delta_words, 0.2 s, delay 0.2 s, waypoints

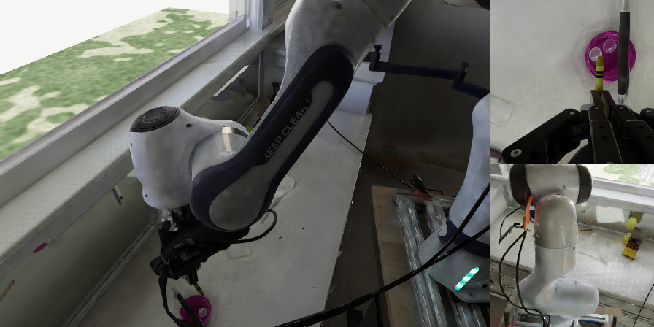R -106 565 354, 4 100 -6, -79 0 -62, 6. Camera 645, 0 63 78, 100 0 0

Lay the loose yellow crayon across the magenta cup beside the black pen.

R left 1 up 5 near 11 tipnear 1 ccw 4 tipright 1 close 6
